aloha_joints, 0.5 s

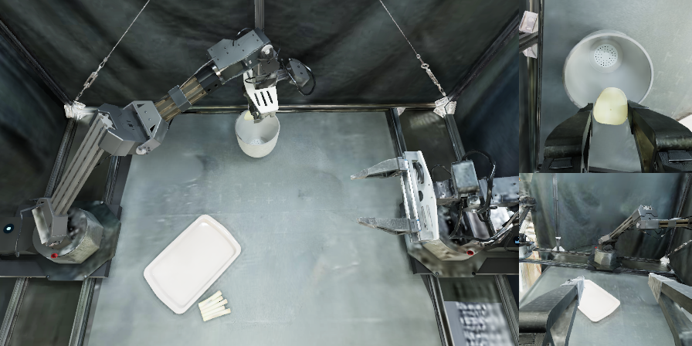R joints 2 -56 66 -5 -14 -1, -6 -169 329, -4 100 5, 99 4 11, 65. L joints 32 48 -63 1 106 14, 288 12 167, -1 3 -100, -96 -28 1, 33. Camera -191 1 821, 43 0 -90, -1 -100 0
[0.554, 0.846, -1.103, 0.011, 1.852, 0.238, 0.50, 0.033, -0.974, 1.153, -0.091, -0.250, -0.014, 0.99]

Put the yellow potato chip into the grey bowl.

[0.541, 0.644, -0.613, 0.011, 1.441, 0.223, 0.41, 0.033, -0.974, 1.153, -0.091, -0.250, -0.014, 0.99]
